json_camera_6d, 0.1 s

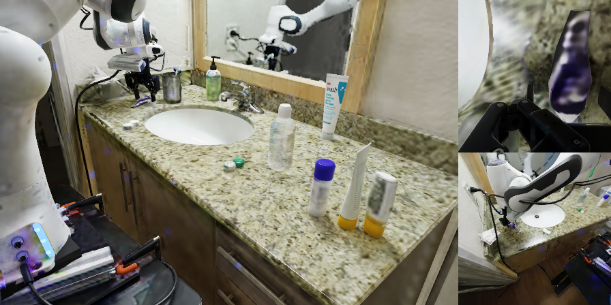R -334 -215 1261, 2 83 55, -94 -18 30, 71. Camera 377, 2 -90 -43
{"arm": {"position": [-0.334, -0.215, 1.261], "rotation": [-0.350, 0.523, -0.777, -0.936, -0.176, 0.304], "gripper": 0.071}}

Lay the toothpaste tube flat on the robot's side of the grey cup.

{"arm": {"position": [-0.334, -0.215, 1.261], "rotation": [-0.350, 0.522, -0.778, -0.936, -0.176, 0.303], "gripper": 0.067}}
